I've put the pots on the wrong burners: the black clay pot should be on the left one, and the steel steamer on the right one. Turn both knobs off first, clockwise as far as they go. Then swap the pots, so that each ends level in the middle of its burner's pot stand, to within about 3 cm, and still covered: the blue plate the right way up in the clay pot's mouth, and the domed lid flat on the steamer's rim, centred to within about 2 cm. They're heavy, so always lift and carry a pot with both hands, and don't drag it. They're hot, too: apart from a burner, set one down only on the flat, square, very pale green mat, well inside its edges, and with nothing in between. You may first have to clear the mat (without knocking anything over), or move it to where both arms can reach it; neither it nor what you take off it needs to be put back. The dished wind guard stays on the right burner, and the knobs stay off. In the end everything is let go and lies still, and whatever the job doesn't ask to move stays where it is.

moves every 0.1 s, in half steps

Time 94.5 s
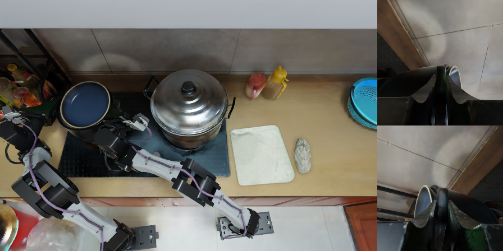C564 R431676360506501600543590497016 L368680367506502600521402501012

R496566502491500478490 L490540504496494498490
R496562502491500478490 L492540504496494496490
R498558500491500476490 L492542504494494494490
R498552500491500476490 L492542502492496492490
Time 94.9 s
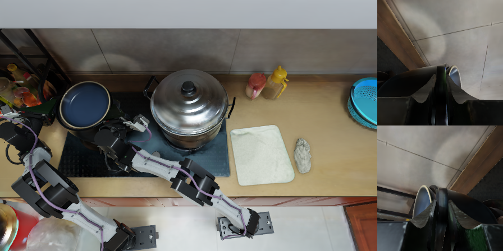C564 R431678360506501600541591497016 L367679367506500600524403499012

R500550500491498474490 L492542502490496492490
R500548500491498474490 L492542502490496490490
R500546500491498474490 L494540502490496490490
R500546498491498476490 L494540502490496490490
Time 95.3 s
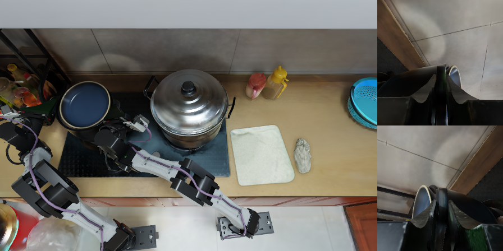C564 R431678360506501600541591497016 L367679367506499600525403498012

R500544498491498476490 L494540502490496490490
R500544498491498476490 L494538502490496490490
R500540500491498478490 L496538502490496490490
R500540500491498480490 L496538502488496489490
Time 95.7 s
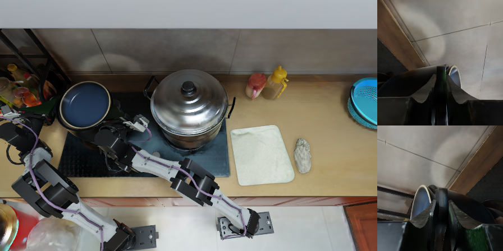C564 R431678360506501600542590497017 L367679367506499600525403497012

R500538498493498482490 L494536502488496489490
R498538498493498482490 L494536500488496489490
R498538498493498482490 L494536502488496489490
R500536500493500482490 L494536502490496490490
R502518498495500488540 L500518496494496496540
R504496496498500494540 L506500490498496500540
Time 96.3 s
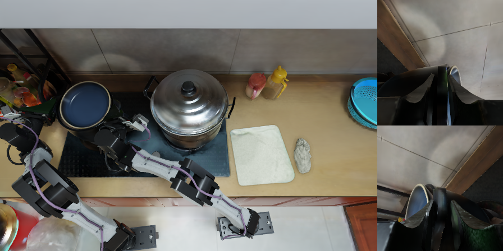C564 R431681360506503600552585495039 L367681367505500600524403498034

R504492496500500504536 L506500492498498500540
R502468500507502526506 L506482494500500502510
R505464482507502532500 L501470478504502506506
R508460462508502536500 L496468460504502506500
